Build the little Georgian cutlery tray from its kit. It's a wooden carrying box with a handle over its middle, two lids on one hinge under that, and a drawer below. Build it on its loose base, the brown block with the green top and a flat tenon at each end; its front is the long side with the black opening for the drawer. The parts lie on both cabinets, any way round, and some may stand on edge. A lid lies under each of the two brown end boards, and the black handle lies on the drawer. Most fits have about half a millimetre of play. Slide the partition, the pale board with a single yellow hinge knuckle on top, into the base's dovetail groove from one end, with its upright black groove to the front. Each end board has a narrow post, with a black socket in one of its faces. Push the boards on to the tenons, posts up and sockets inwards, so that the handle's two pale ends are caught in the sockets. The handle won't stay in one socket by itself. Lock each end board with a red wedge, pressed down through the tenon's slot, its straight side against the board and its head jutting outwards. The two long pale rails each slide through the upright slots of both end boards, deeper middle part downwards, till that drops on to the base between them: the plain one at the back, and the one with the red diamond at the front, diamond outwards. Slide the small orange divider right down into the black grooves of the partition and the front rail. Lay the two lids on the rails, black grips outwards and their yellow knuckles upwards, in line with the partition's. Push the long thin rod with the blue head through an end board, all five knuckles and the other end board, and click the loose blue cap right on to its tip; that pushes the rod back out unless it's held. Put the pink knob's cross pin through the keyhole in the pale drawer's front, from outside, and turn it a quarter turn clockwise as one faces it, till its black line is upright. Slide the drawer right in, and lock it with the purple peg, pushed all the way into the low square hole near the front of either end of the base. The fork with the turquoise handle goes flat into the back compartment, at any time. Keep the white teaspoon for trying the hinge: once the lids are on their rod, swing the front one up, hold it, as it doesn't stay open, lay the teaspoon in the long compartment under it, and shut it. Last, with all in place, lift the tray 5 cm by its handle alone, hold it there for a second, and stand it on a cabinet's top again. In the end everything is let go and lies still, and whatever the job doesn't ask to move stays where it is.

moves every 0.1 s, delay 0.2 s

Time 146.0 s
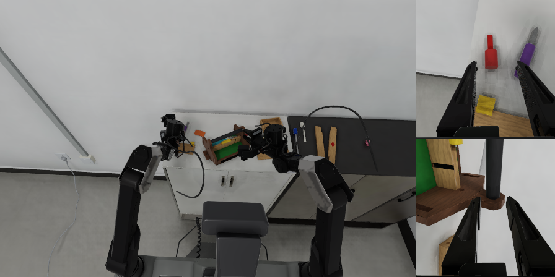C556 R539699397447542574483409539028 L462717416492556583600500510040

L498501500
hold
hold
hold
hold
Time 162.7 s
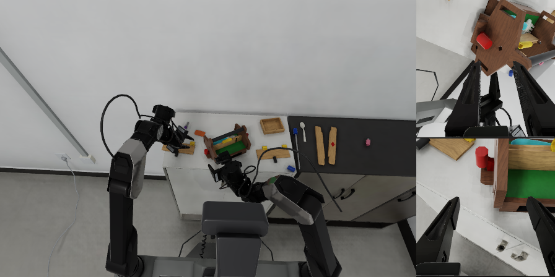C556 R511714371458544579588501547069 L485699385558576528551439561032

L490493499513514504500
L490493499513514504500
R515500504499503500483 L491494499511511504500
R530501507498505500483 L492495499509509503500
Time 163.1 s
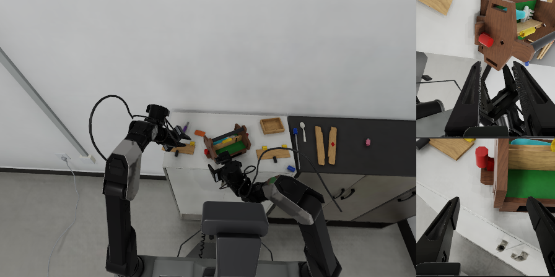C556 R511714371458544579588501547069 L482696384561574530565432535032

R540501510498507500491 L493495499509509503500
R530497510500506501500 L494498500506505502500
R529497509499505501500 L495497499506505502500
R534499509498505500500 L495497499508508503500
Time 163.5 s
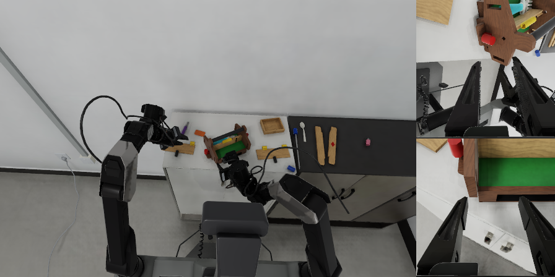C556 R520715373463546580591501542053 L479694384562572531571432517032

R542500511498508500500 L494495499509509503500
R529498508499506500500 L495497500505505502500
R528499507499505500500 L494498499505505502500
R533499509499505500500 L494497499508508503500
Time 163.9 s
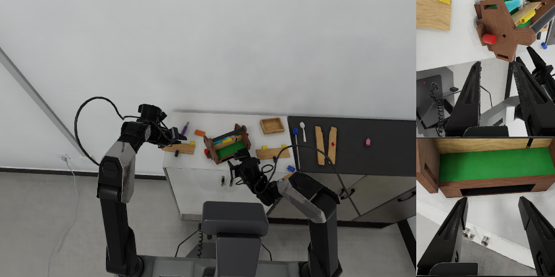C556 R531716375469548582594502535053 L478692383563571532574433503032

R542500511499507500500 L493495499509508503500
R529499508500505500500 L495497499506505502500
R529499507499505500500 L495498499506505502500
R534500508498506500500 L495497498508507503500
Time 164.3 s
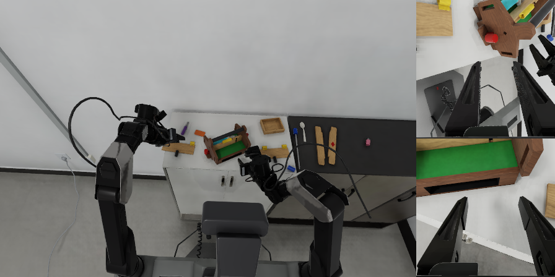C556 R542716378474550583596502529053 L476691383564569533576436489032

R543501510498508500500 L494496498509508504500
R530500507499505499500 L495497499506505502500
R529500507499505499500 L495498499506505502500
R533500508498505500500 L494498499508507503500
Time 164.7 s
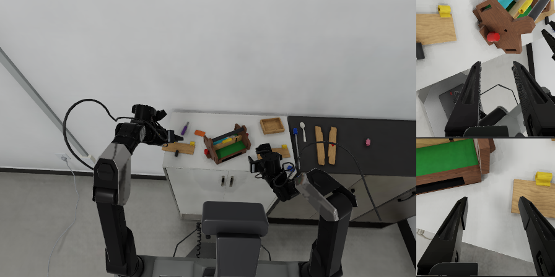C556 R554716380480551583597503522053 L475690382565568534576440475032

R543501509498507500500 L494496499509508504500
R531500506499506500500 L495497500506505502500
R530500507499506500500 L495497499506505502500
R533500508498506500500 L494496498508507503500
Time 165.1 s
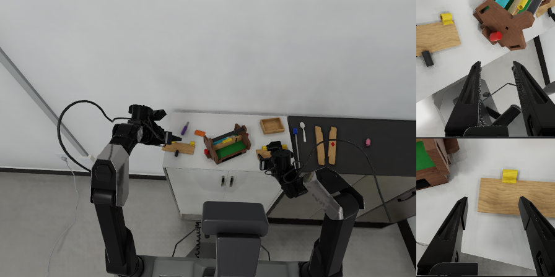C556 R565717383485553584599503516053 L473688382566567535575446461032

R542499511498508500500 L494495498509508504500
R529498508500505500500 L495497499506504503500
R529498508500505500500 L495498499506504503500
R534501508499506500500 L495497498508507503500
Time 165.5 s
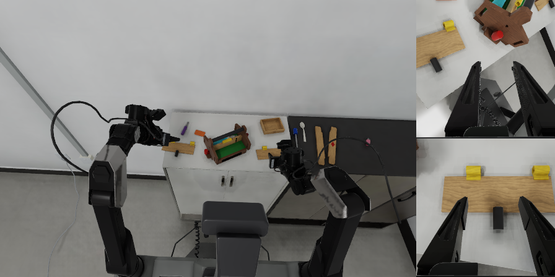C556 R577718385491556582600503509053 L472687382567565536573454449032

R542501510498508499500 L494496498509508504500
R529501507499505499500 L495498499506504503500
R529500508499505500500 L495498498506504502500
R534501508498506500500 L495497498508507503500
